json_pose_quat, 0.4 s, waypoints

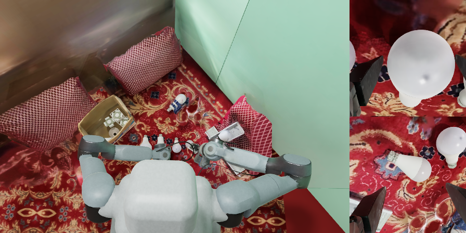R 278 -161 146, 20 19 -96, 28 93 24, 71. L 276 57 33, 23 5 -97, -23 97 0, 81. Camera 53 -20 1524, 29 0 -96, 4 -100 1
{"right": {"position": [0.278, -0.161, 0.146], "rotation": [0.084, 0.153, 0.978, 0.112], "gripper": 0.071}, "left": {"position": [0.276, 0.057, 0.033], "rotation": [0.118, -0.114, 0.986, 0.014], "gripper": 0.081}}

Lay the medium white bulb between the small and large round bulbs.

{"right": {"position": [0.278, -0.161, 0.145], "rotation": [0.083, 0.153, 0.978, 0.111]}, "left": {"position": [0.262, 0.056, 0.096], "rotation": [0.119, -0.113, 0.986, 0.015], "gripper": 0.082}}
